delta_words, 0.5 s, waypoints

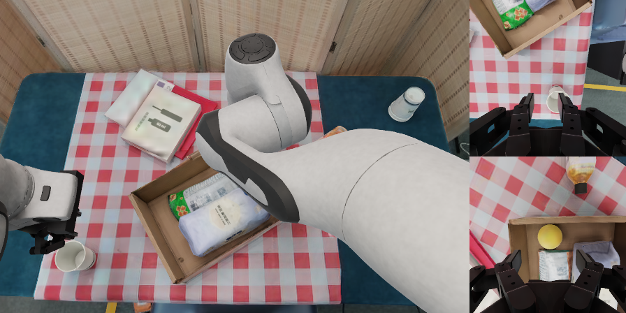R 32 679 340, 3 100 3, 50 2 -86, 70. L -317 588 121, 0 100 0, 2 0 -100, 32. Camera 869, -1 92 40, 100 1 0

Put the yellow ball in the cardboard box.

R left 4 up 42 near 5 tipnear 2 ccw 1 tipleft 1 L right 0 tipaway 0 open 1
